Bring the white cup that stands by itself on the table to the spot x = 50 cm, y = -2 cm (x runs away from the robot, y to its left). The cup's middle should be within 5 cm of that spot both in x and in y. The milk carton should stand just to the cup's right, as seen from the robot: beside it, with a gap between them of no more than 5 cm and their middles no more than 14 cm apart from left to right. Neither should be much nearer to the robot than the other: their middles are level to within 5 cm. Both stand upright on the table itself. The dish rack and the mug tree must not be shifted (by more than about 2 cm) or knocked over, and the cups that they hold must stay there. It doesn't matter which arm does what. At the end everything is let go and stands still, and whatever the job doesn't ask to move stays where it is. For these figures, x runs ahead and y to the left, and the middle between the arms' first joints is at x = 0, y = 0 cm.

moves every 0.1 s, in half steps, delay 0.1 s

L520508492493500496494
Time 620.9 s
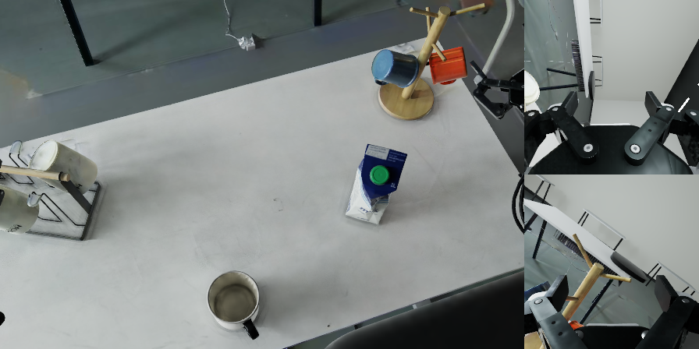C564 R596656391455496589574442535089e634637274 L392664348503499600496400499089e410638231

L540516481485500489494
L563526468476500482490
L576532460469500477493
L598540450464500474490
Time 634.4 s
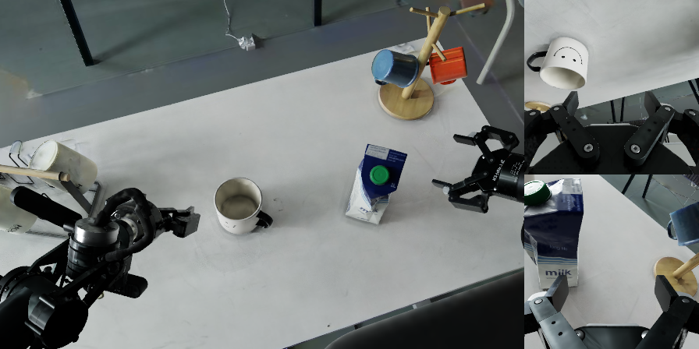C564 R581702356435558550544475586089e638631272 L460703337517580558404500528088e417632251

R454588454463482492500
R452576472469484492500
R456552492478488495500
R464538501484492497500e459510550
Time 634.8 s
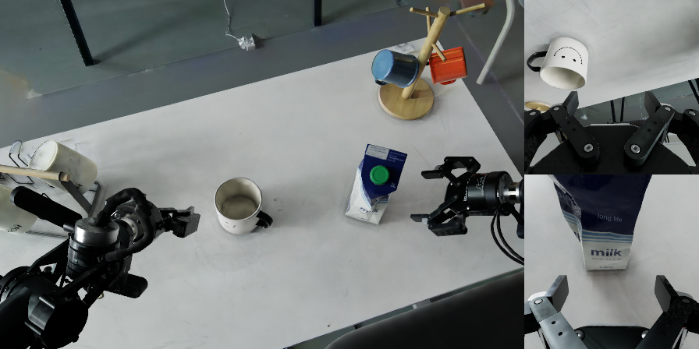C564 R572720346435572524531497595089e630638280 L460703337517580558404500528088e417632251

R482520505492496498500e477498532
R495506503
hold
hold
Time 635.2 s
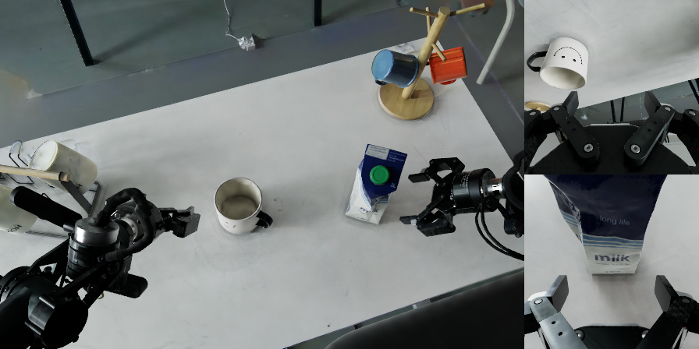C564 R570723347435573520530500595089e626639285 L460703337517580558404500528088e417632251

hold
R484516503
R470530507
R464534507
R472528508
R479524508e475506519
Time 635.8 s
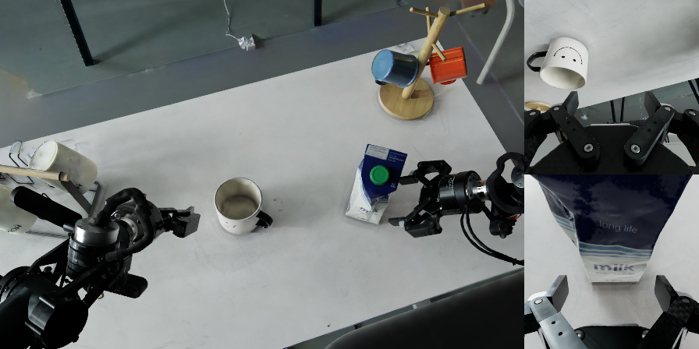C564 R565728348435574520530500596089e622643287 L460703337517580558404500528088e417632251

R481518506e479500520
R491510503
R492508504
R492510506
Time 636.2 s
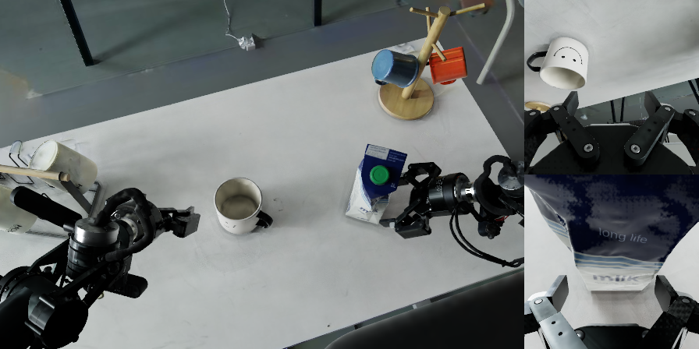C564 R562731349435574520530500596089e618644290 L460703337517580558404500528088e417632251

R488512505
R489512503
R489512503
R492508504e487494515
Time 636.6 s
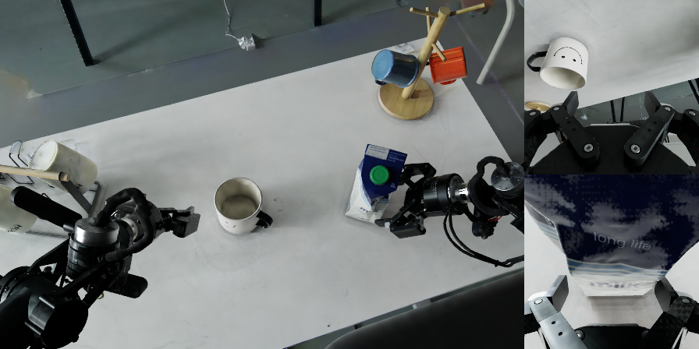C564 R560734349435573520530500595089e616645291 L460703337517580558404500528088e417632251

R495504503500500500460e492492512
R504502501501500498460
R503500503500500500460
R502500501500500500460
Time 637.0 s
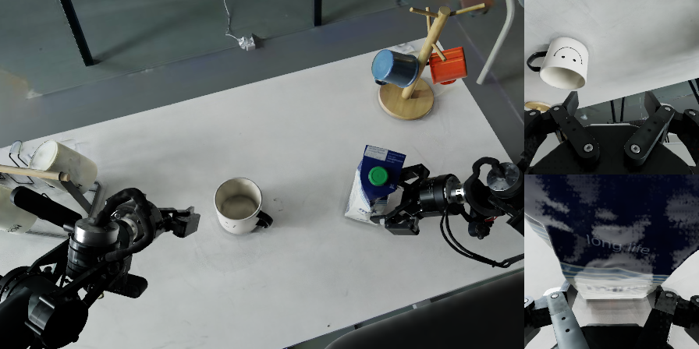C564 R559734349435573520529501596071e614644292 L460703337517580558404500528088e417632251

R501500503500500500460
R500500500500500500460
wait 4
R502488501
R500476500
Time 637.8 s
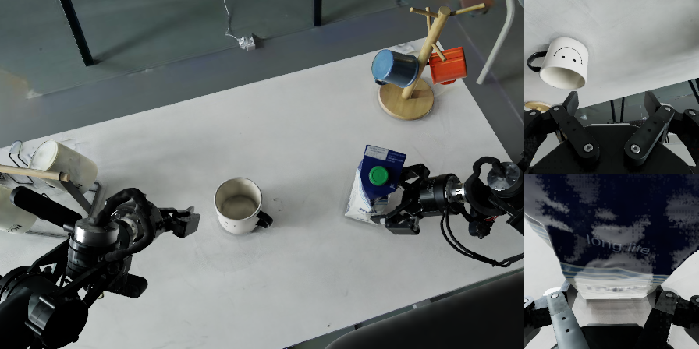C564 R559734349435574519529501596071e615644292 L460703337517580558404500528088e417632251

R501462503
R499454504
R501470504
R499488504
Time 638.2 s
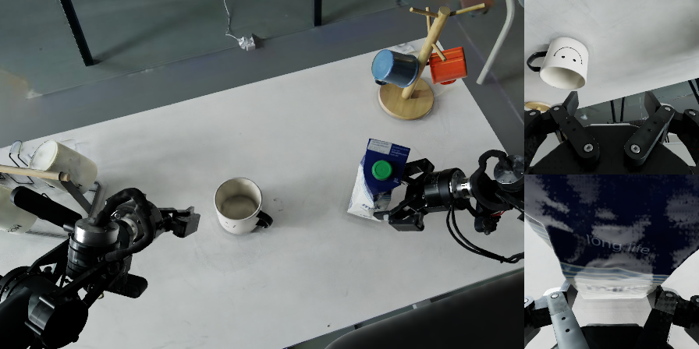C564 R559727349435574519529501596071e619640292 L460703337517580558404500528088e417632251

hold
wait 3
R480494504
R461492504
R427494506
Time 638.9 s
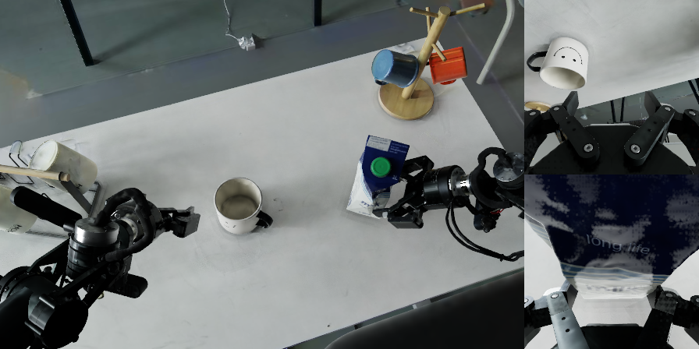C564 R557726350436574520530500595071e618640292 L460703337517580558404500528088e417632251

R408498506
R389498506
R382502506
R388508508
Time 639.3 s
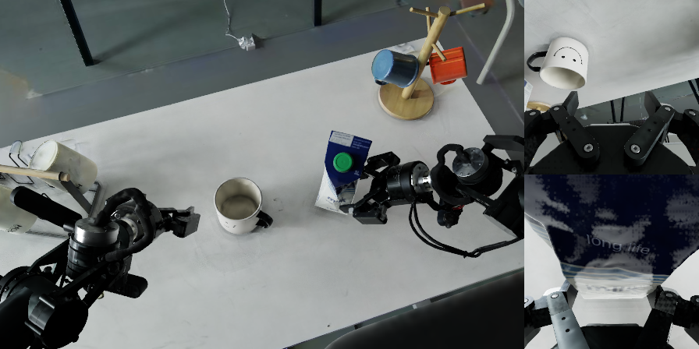C564 R539726352435574520530500595071e611642296 L460703337517580558404500528088e417632251

R401512506
R436524504
R460532502
R485532499
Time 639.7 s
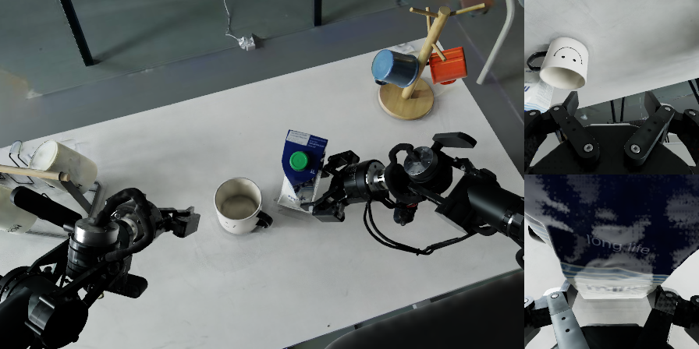C564 R522730354435573520530500595071e597647299 L460703337517580558404500528088e417632251

R493524496
R499518497
R499516496
R499510496
